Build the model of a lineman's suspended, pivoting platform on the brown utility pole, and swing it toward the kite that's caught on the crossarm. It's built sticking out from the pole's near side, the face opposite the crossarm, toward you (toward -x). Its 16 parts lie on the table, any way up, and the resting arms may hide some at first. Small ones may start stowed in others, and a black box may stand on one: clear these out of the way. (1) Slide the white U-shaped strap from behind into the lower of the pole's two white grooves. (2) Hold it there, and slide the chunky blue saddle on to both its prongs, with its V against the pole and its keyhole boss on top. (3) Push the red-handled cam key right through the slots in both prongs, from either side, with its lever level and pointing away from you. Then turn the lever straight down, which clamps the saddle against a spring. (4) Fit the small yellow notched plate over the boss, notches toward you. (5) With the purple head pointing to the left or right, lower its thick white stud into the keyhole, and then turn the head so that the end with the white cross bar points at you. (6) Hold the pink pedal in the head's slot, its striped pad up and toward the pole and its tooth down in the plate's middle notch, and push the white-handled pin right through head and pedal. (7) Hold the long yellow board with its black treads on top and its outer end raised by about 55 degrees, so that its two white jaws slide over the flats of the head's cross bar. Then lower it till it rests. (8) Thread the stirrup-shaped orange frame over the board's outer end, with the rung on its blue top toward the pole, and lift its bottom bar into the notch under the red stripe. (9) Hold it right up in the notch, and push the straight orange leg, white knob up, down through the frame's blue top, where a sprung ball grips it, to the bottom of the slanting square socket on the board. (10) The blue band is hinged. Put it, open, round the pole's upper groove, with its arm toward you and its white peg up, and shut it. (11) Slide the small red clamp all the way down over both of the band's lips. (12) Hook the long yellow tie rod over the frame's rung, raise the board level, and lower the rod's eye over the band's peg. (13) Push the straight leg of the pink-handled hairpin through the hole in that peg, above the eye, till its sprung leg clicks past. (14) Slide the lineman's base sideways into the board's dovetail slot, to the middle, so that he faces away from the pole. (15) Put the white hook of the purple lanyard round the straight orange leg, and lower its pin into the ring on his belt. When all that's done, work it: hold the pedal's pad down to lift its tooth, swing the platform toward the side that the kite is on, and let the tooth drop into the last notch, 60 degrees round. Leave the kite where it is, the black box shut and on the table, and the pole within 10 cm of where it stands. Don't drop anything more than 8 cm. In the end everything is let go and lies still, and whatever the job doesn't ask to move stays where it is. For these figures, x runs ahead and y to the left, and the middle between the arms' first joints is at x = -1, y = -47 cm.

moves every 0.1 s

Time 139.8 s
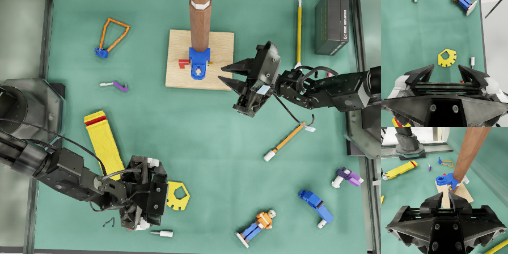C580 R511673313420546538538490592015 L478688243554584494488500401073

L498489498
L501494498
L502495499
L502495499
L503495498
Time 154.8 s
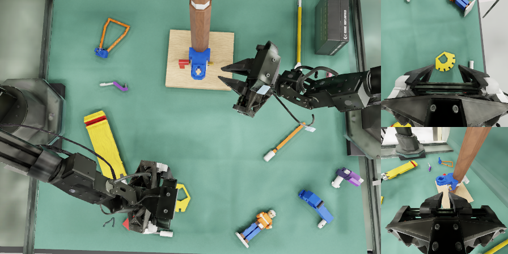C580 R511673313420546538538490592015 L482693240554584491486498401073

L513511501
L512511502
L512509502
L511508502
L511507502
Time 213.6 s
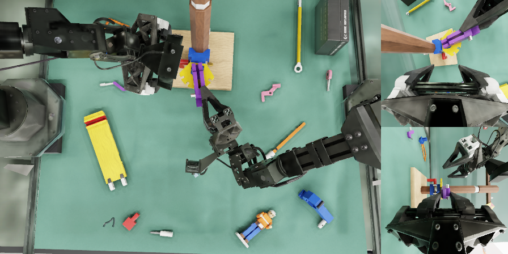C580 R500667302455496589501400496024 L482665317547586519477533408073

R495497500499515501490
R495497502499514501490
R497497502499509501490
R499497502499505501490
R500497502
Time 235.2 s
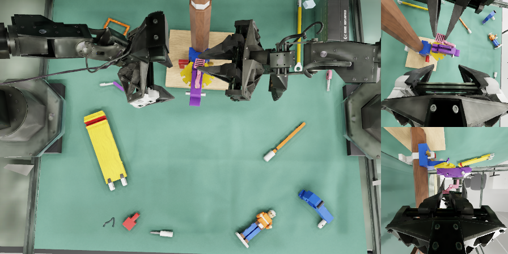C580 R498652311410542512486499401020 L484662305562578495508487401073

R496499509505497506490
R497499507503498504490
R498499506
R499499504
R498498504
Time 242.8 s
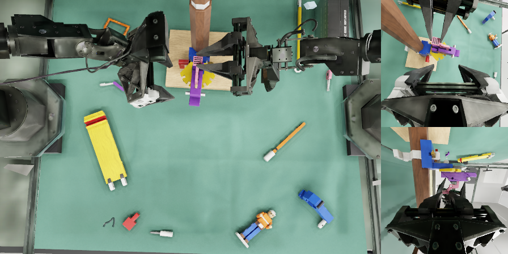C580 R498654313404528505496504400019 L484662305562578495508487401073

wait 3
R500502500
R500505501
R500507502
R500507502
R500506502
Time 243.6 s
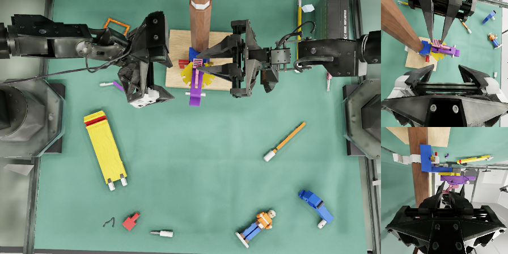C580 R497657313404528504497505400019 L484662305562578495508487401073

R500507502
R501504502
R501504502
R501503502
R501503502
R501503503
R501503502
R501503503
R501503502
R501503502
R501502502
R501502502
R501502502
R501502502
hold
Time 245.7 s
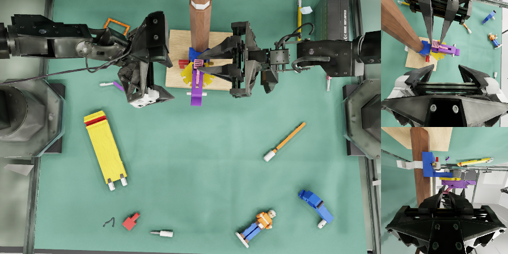C580 R498659314404528504497504400019 L484662305562578495508487401073

R499496497500498503490
R499497498500498502490
hold
R500501499499499501490
hold
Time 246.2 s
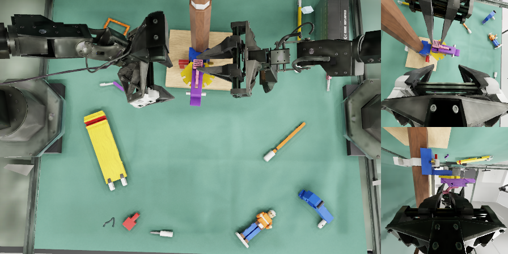C580 R498658313403526503498504400019 L484662305562578495508487401073

hold
R500502500
R500503499
R500503500
R500503499
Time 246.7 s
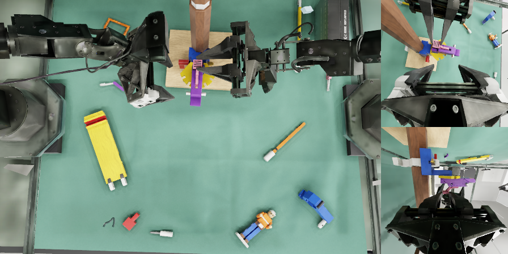C580 R497658313403525502499504400019 L484662305562578495508487401073

R500503500
R500503500
R500502500
R500502500
R500502500
R500502500
hold
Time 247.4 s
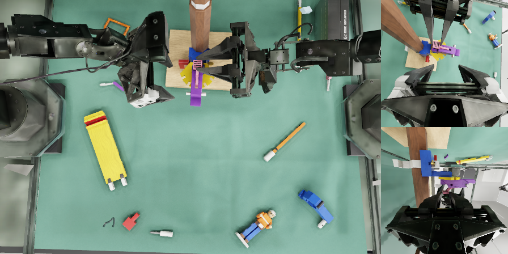C580 R497659313403526502498503400019 L484662305562578495508487401073

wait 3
R500499499
R500500498
hold
R500500499
R500501498
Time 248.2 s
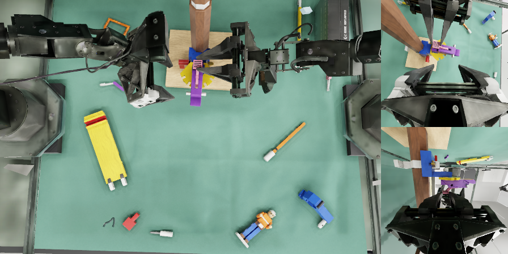C580 R497659313403526503498503400019 L484662305562578495508487401073

R500501498
R500502498
R500503499
R500502499
R500503499
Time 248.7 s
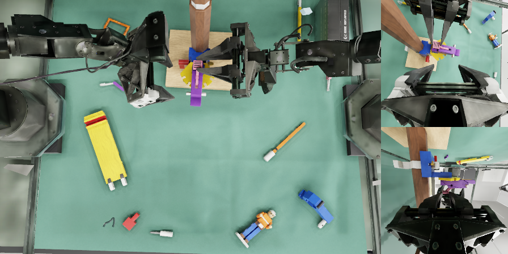C580 R497660313403525503498503400019 L484662305562578495508487401073

R500502499500500500490
R500502499
R500503500500501500490
R500503500
R501503500
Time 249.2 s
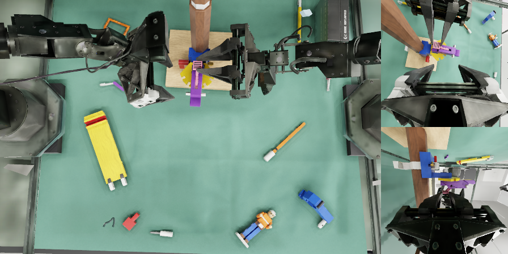C580 R497660313403525503497503400019 L484662305562578495508487401073

R501502501
hold
hold
hold
hold
L500505486501501505500
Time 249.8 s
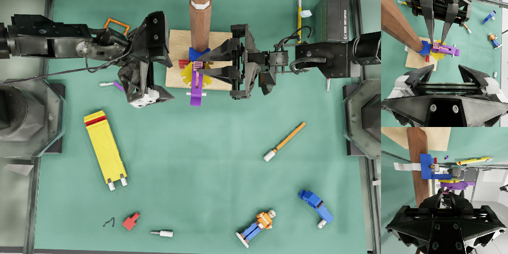C580 R498661313403526503497503400019 L484662304562578495509487401073

L500510472501502510500
L502510468502504509500
L502511467503505510500
L501512467503504512500
L501513461503505513500
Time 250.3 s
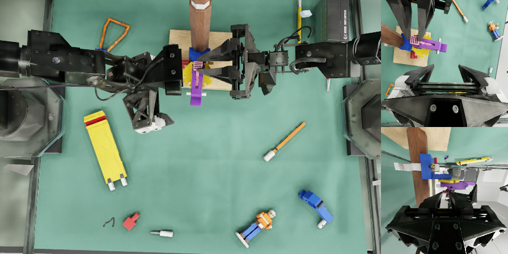C580 R498661313403526503497503400019 L484666290548587494508489401073

L501514460503505513460
L502513461503505513460
L501513461503505514473
L501512461503504514492
L501513461503504513500
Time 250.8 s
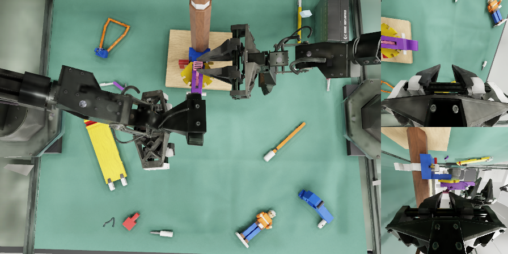C580 R498661313403526503497503400019 L484672272529596494504493400034

L502512461503504513500
L501512460502504513500
L501511461502504513500
L500511461502504513500
L501512461502503513500
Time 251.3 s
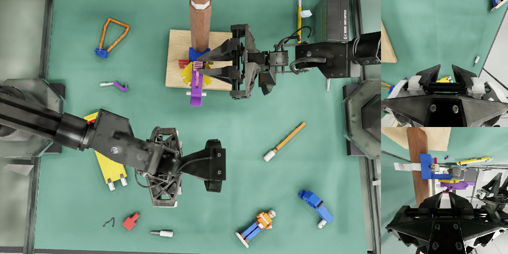C580 R498661313403525503497503400019 L485677255509600496500496400034

L501511460502503513500
L500511460502504513500
L500509460502504513500
L500509460502503513500
L501509460502503512500
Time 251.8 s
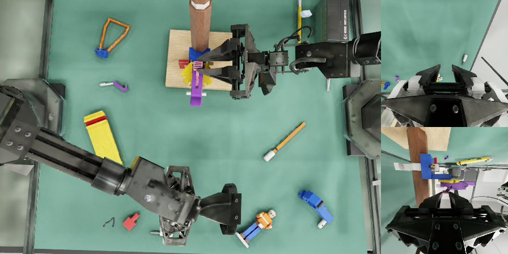C580 R498661313403525503497503400019 L485683237488599499496498400034

L500507463502503511500
L499506468502503510500
L500503474501502508500
L501502479501502507500
L501499488500501504500
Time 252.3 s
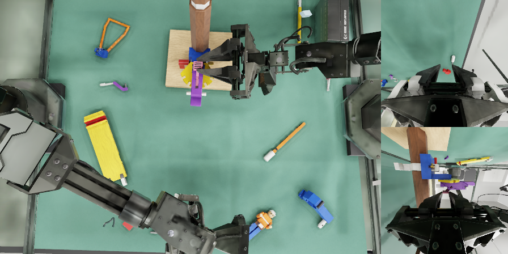C580 R498661313403525503497503400019 L485687225474597501493499400034

L500499490500501503500
L501497490500500502500
L501497490501500502500
L500497490501501502500
L500497491500501502500
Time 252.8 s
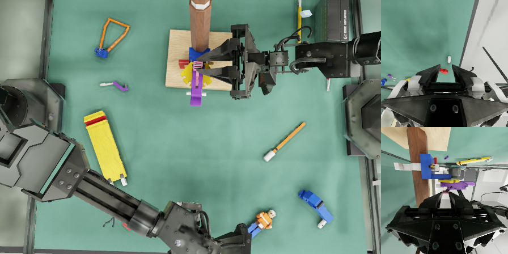C580 R498661313403525503497503400019 L485688221470595502492500400034

L500497491
L500497491500501502500
L500496495
L501495497
L501495499
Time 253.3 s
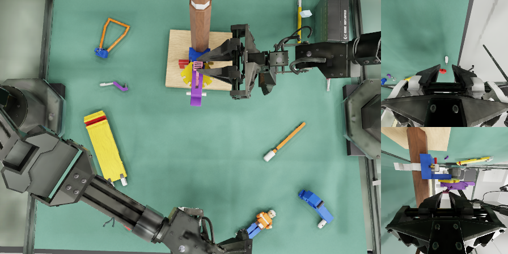C580 R498661313403525503497503400019 L485689218467594502491499400034

L500494499
L500494499
L501494499
L501495499
L500496499
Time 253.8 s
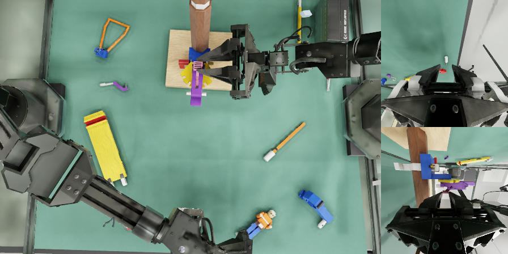C580 R498661313403525503497503400019 L485688218467594503491500400034

L500496500
L500496500
L500497500
L501496500
L501497500
L501497500
L501497500
L500498500
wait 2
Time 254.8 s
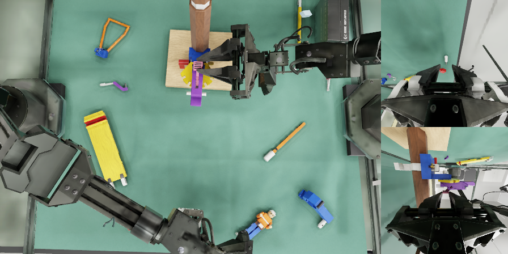C580 R498661313403525503497503400019 L485687218467595502491499400034

hold
hold
L496511501500498498500
L493518501501497496500
L493518501500498497500
L492517501
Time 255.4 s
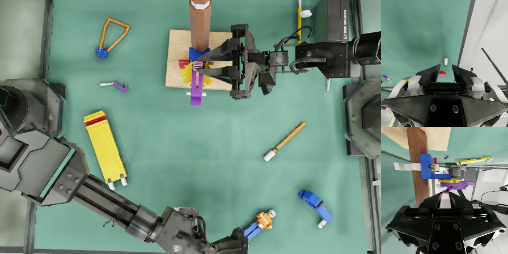C580 R498661313403525503497503400019 L484692218471596502493500400034

L493516502501500499500
L493515502
L494513501
L494511501
L495510501
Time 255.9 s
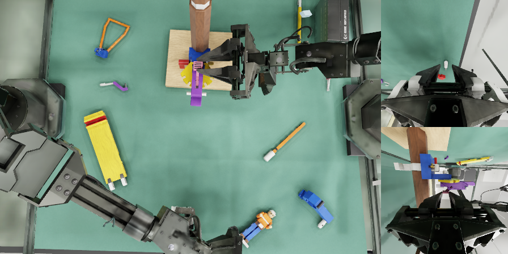C580 R498661313403525503497503400019 L482696218472596502493500400034

L495511501
L495511502
L495510501
L495508502500500501491
L496506501500500501491
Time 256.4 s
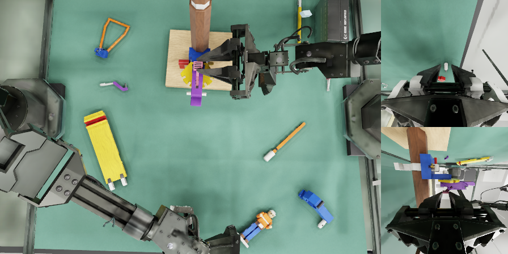C580 R498661313403525503497503400019 L482699218473596502494500400028

L497504501500500501495
L497503501
L497504501
L498502501
L498502500500500501495
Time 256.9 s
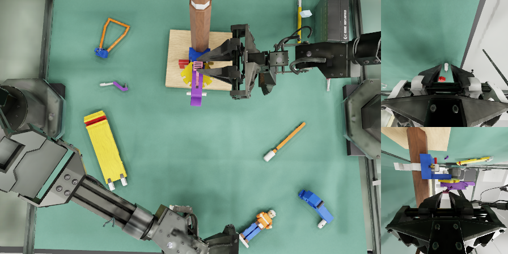C580 R498661313403525503497503400019 L481699218472596502494500400025

L499502500500500501495
hold
hold
hold
hold
L500501501500500500488
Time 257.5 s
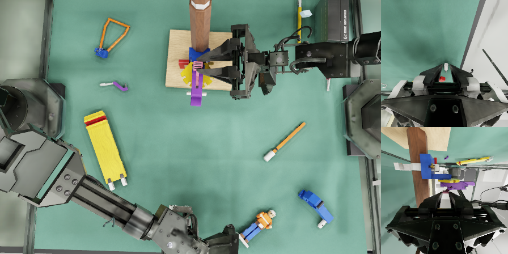C580 R498661313403525503497503400019 L481699218472596501494500400019

L500501500500500500488
L500501501500500500494
hold
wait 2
L500501501501500500495
L500500501500500500495
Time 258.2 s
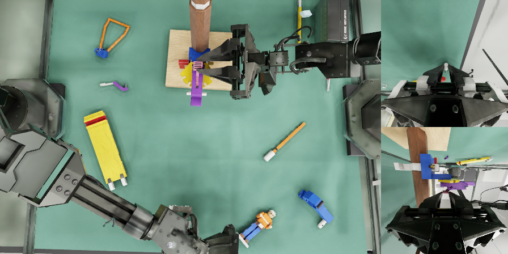C580 R498661313403525503497503400019 L481699218472596501494500400010

hold
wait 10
L501488501
L502476502500499500490
L505460509500493500490
L513447515499487499491
